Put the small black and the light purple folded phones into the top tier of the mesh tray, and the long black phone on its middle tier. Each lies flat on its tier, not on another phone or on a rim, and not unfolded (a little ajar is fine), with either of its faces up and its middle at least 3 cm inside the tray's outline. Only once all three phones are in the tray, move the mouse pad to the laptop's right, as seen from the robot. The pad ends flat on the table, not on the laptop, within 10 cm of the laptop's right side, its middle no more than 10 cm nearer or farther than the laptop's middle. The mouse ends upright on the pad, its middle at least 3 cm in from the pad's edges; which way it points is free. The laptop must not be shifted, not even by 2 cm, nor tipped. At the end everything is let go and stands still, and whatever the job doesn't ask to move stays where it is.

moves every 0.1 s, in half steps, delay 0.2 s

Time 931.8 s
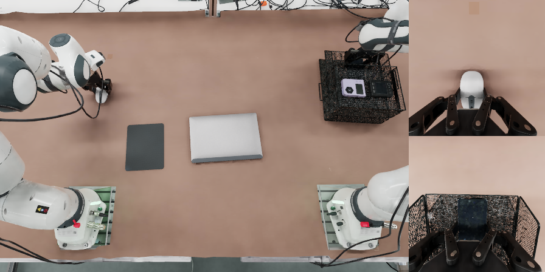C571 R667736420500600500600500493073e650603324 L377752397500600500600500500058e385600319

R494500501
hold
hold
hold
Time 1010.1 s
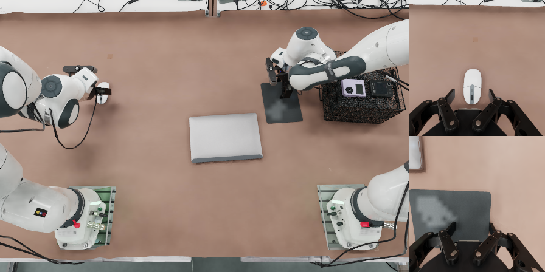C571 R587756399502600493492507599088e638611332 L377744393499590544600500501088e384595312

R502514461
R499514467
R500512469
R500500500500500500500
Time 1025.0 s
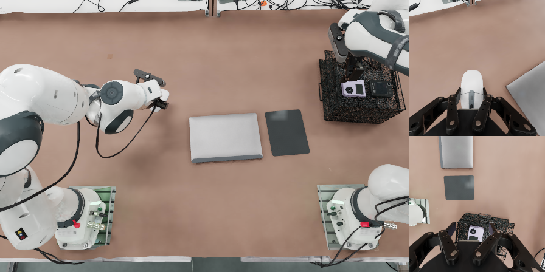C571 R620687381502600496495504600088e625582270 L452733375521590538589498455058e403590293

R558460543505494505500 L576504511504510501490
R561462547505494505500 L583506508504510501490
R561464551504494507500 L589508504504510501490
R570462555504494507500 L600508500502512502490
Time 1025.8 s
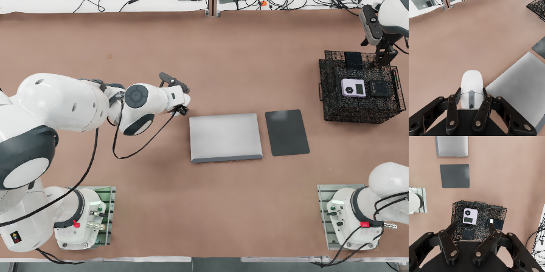C571 R640678390503600498495502600088e629581274 L473732370525590535582500443058e410592291

R541472541503494505500 L588508502502508500490
R536474538503494505500 L590510502502508500490
R529478533503494505500 L594510499502510500490
R529478533503492505500 L605510495502512500490
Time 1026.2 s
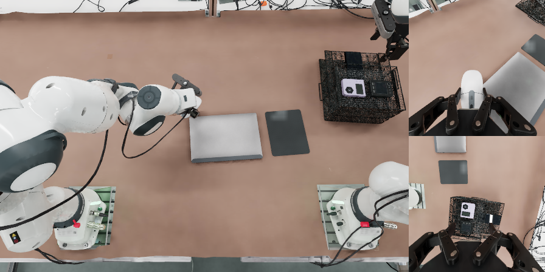C571 R647676394503600499495501600088e632581277 L485732367527590534578500438058e414593291

R522482528503492505500 L589510498502508500490
R513484524503494505500 L594512499502510500490
R506488521503494505500 L597512497502510500490
R504488518503494505500 L607512495502512500490
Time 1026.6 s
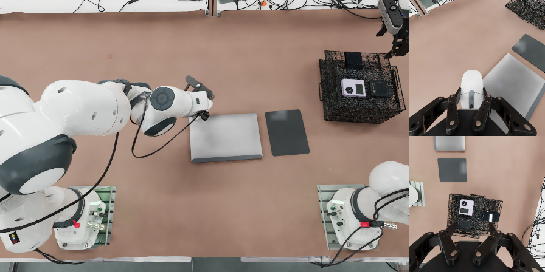C571 R651674395502600499495501600088e633581279 L496731365529590532574500433058e418595290

R502488518503494504500 L591512498502510500490
R501488516503494504500 L595512497502510500490
R501490514501494504500 L599514494502512500490
R498494511501496504500 L609512492502514500490
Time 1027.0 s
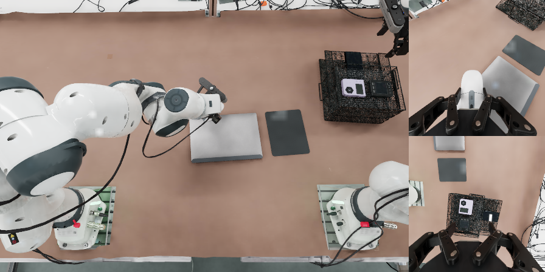C571 R651674396502600500494501600088e634581279 L508731362531590530571500429058e422598291

R495498507 L593512495502512500490
R493502504 L595514495502514502490
R490502500 L599514494502514502490
R491500498 L611514492502516502490
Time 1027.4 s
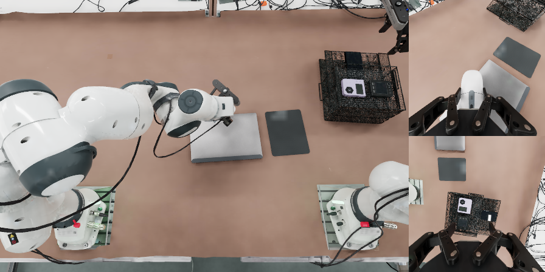C571 R652673398501600500492500600088e635581280 L519731359533590528567499426058e425601291

R496498499 L595514495502514500490
L598516492502516500490
L600518492502516500490
L610518490502518500490
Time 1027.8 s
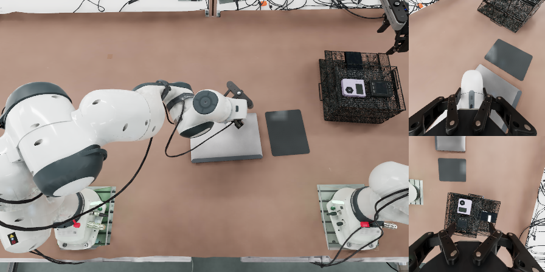C571 R651673398501600500492500600088e635581281 L531730356534590526562499422058e429605292

L595516493502514500490
L598518492502514500490
L602518491502516500490
L612518487502518500490
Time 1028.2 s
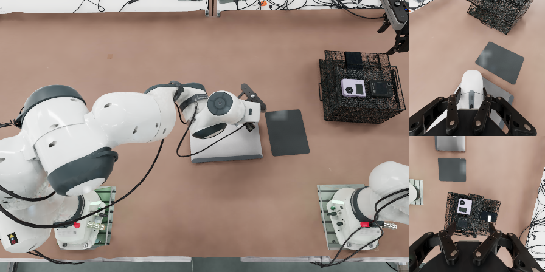C571 R651673398500600500492500600088e635581281 L542730354536590524557499418058e434610292

L598518490502516500490
L600524490502516500490
L604528489502516500490
L613532485502518500490
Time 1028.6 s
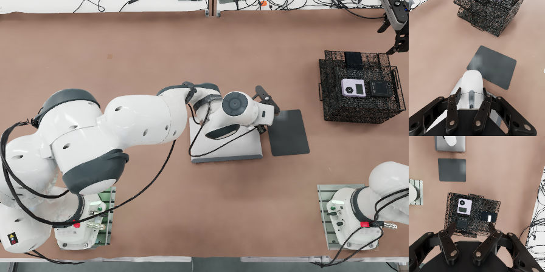C571 R651673398500600500492500600088e635581281 L554730351537590522551500414058e438615293

L598530488502514500490
L600542490502516498490
L600552488502516498490
L604560487502518498490
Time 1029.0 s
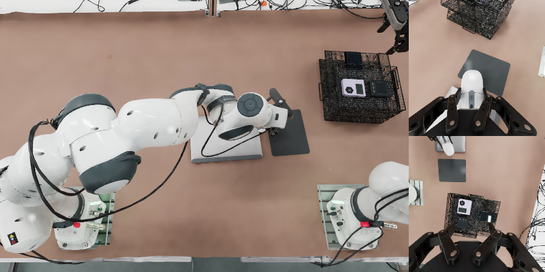C571 R651673398500600500492500600088e635581281 L565732348538590519546500411058e443623295

L588554490502514498490
L575562495504512497490
L561564498504510497490
L550562496504510499490
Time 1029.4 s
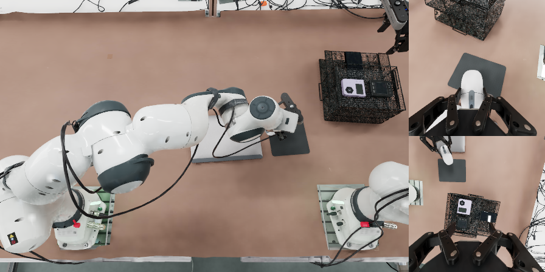C571 R651673398500600500492500600088e635581281 L575737346539590517541499409058e447633296

L544558495502510500490
R500502498 L540550494502508498490
R500502498 L534544495502506498490
R500502498 L526540497502506498490
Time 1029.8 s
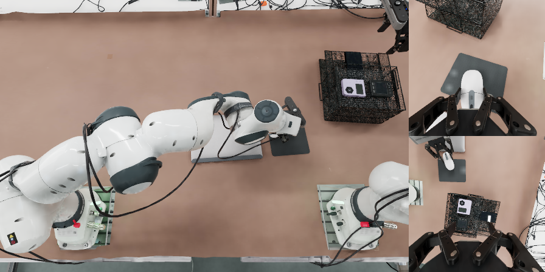C571 R651673398500600500492500600088e635581280 L579743346539590516539500408058e450642296

R500502498 L522538496502506498490
R500502498 L520538496502506500490
L519538494
L519534494
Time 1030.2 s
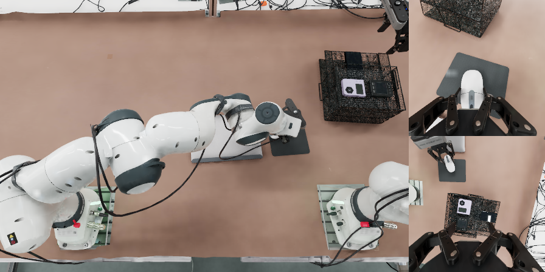C571 R651673398500600500492500600088e635581280 L580747346540590516538500408058e451646297

L517530494
L517524494
L517520492
L517518492
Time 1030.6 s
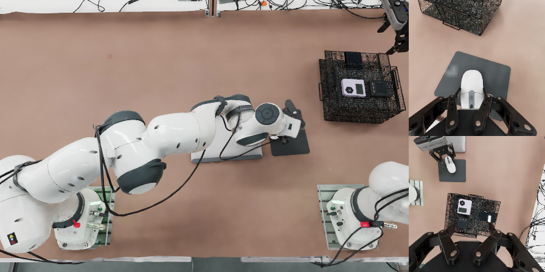C571 R651673398500600500492500600088e635581280 L580749346539590516538500408058e451648297

L515520493
L515518495
L512512498
L508504500
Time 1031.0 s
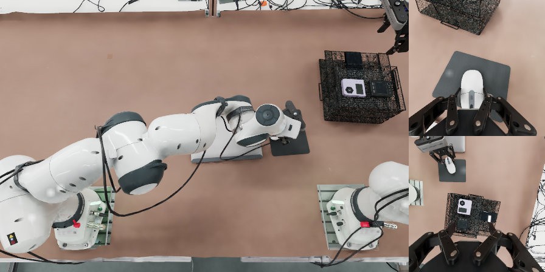C571 R651673398500600500492500600088e635581280 L581751345539590516537500407058e452650297

L504498501
L502494502
L498494500
L498496498
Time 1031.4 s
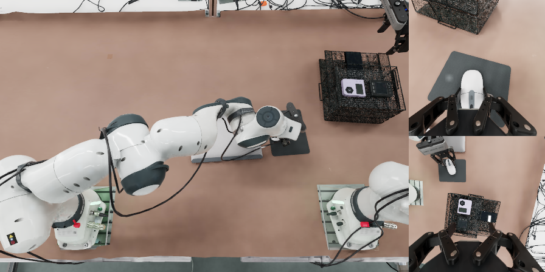C571 R651673398500600500492500600088e635581280 L583751346540590516536500407058e452652297

L496500499
L496500499
L496500499
L496498499
L496498499
L496498499
L496498499
L496498499
L496498499
L496498499
L496498499
L496498499
L496498499
hold
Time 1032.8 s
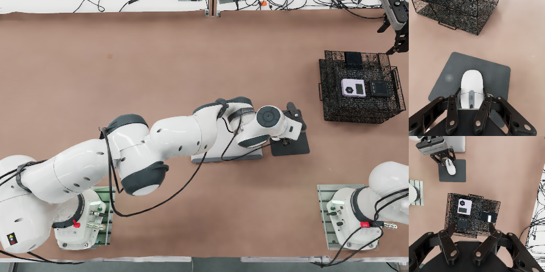C571 R651673398500600500492500600088e635581280 L582751346540590516536500407058e452652297

hold
hold
hold
hold
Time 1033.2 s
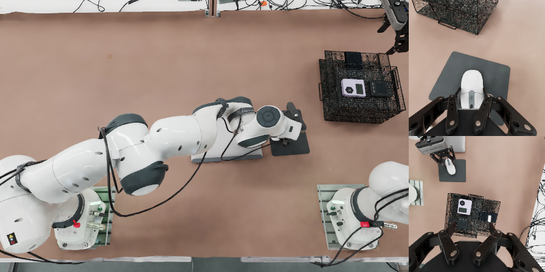C571 R651673398500600500492500600088e635581280 L582751345540590516536500407058e452651297

hold
L502500502500500498531
L502500502500500498531
L502500502500500498531
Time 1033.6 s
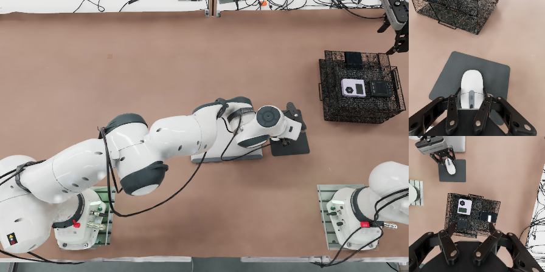C571 R651673398500600500492500600088e635581280 L582751345540590516536501407058e452651297

L502500500500500498522
L504502499500500498509
hold
hold
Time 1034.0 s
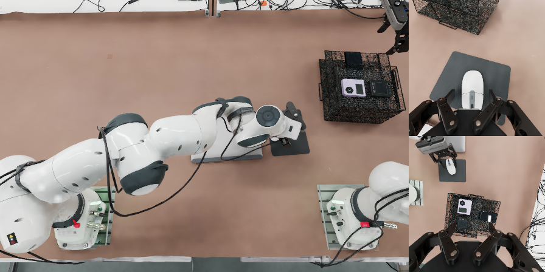C571 R651673398500600500492500600088e635581280 L582751346540590516536500407088e452651297

hold
hold
hold
hold
hold
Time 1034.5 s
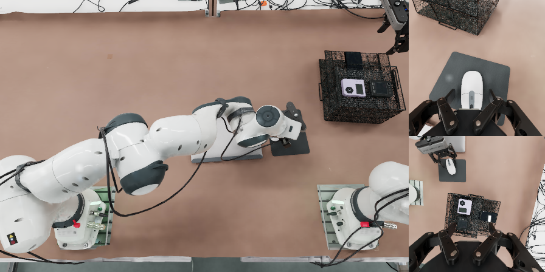C571 R651673398500600500492500600088e635581280 L582751346541590516536500407088e452650297

L500480500
L498456498
L482422493
L467392486
L434374475
L405366464
L385382458
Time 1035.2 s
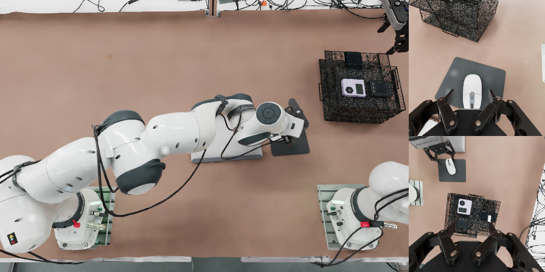C571 R651673398500600500492500600088e635581280 L582739345543589516536500407088e449640296

L374398454499500506500
L385426458499498506500
L401446465
L430468477
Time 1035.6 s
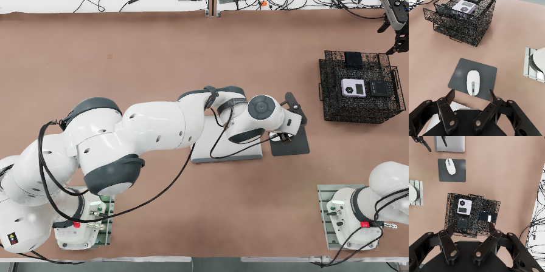C571 R651673398500600500492500600088e635581280 L570722340542589516535500406088e442621293

L455484489
L475492499
L486496503
L493496506
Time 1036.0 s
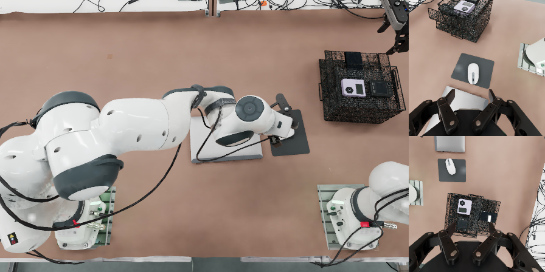C571 R651673398500600500492500600088e635581280 L562719337541590516535501406088e436611291

L495492507
L495492507
L495492505
L495494503
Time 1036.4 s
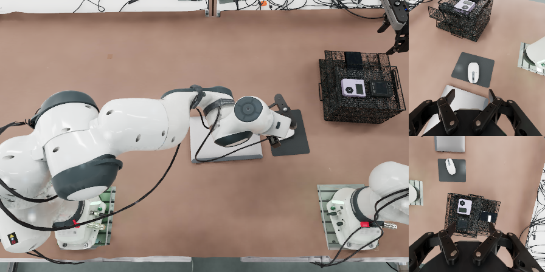C571 R651673398500600500492500600088e635581280 L562719337541590516536500407088e436611291

L496498503
hold
hold
hold
